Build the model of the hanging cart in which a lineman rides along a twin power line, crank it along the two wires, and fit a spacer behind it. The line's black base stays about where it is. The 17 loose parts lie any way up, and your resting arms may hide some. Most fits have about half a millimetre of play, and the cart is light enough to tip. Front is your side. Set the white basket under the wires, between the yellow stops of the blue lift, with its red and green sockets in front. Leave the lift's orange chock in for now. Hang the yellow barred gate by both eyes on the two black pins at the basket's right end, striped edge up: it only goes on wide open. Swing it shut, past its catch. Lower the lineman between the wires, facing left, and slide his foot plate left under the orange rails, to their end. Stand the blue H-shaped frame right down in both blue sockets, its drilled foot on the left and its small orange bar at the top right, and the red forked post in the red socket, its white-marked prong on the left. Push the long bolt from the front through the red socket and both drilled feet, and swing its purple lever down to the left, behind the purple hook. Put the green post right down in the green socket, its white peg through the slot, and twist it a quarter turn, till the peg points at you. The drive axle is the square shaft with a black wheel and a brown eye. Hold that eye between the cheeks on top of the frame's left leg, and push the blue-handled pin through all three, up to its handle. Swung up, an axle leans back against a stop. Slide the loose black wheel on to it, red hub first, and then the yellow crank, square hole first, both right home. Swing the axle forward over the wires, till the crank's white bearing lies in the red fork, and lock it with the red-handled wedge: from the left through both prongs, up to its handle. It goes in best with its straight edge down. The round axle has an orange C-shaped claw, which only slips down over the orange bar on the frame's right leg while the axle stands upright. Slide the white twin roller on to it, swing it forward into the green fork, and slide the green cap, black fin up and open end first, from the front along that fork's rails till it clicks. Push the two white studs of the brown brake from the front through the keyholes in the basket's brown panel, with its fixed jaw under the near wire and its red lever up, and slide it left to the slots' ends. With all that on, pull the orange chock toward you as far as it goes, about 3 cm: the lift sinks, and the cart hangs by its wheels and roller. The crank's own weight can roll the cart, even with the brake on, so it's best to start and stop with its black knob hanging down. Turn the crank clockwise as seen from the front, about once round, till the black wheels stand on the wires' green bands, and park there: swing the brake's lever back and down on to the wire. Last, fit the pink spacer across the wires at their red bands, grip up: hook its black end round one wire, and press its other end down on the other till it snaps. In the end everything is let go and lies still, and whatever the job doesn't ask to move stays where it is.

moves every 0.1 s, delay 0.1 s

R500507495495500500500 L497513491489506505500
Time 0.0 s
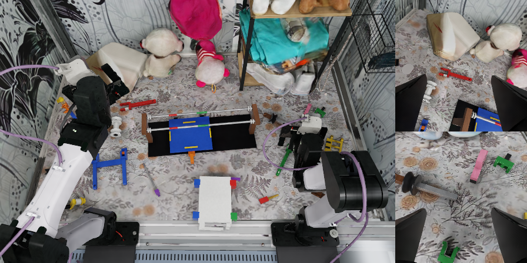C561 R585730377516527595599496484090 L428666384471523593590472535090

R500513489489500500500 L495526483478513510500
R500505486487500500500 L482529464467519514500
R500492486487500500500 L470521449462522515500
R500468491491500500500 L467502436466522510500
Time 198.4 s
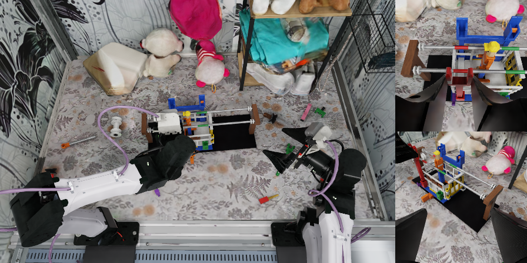C561 R551685345426499568568500574089 L475698364492525597600500508032

L501505499
L501505499
L501504499
L500504499
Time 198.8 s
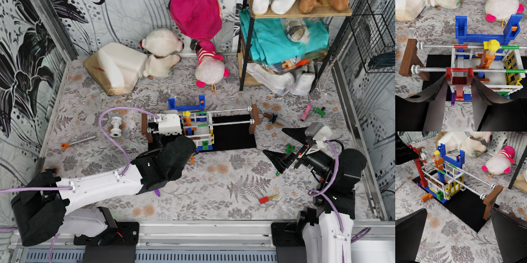C561 R551685345426499568568500574089 L476699364492525597600500508032

L500503499
L500502499
L500502499
hold
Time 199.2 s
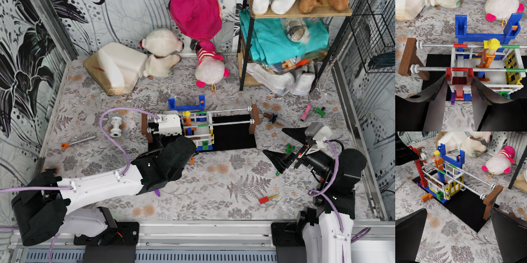C561 R551685345426499568568500574089 L476699364492525597600500508032

L500502499
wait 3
L500502500
L501503500
L501507501500501499490
L502509501
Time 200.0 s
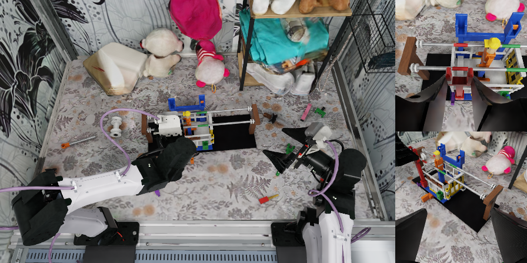C561 R551685345426499568568500574089 L476700363492525597600500508032

L501511501
L502510501
L502508501
L502505501499501500490
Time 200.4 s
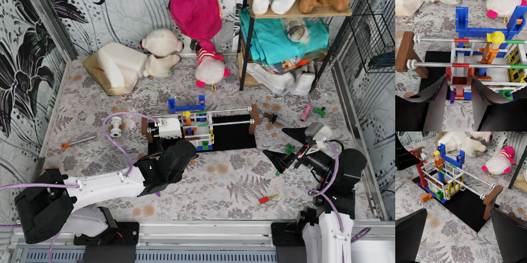C561 R551685345426499568568500574089 L475704363492524597600499509032

L502502501
L502502500
L502502500
L502502501
L502502501
L502502500
L502502500
L502502500
L502502500
L502502500
L502502500
L502502500
L502502500
L502502500499501501515
L501501500500501501515
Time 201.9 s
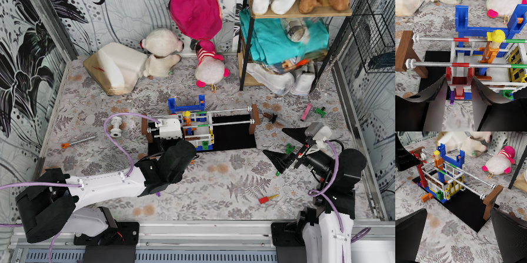C561 R551685345426499568568500574089 L476704364492524597600500509032

L501501499500501500514
L499496500
L497492500502499498500
L497492500502498498500
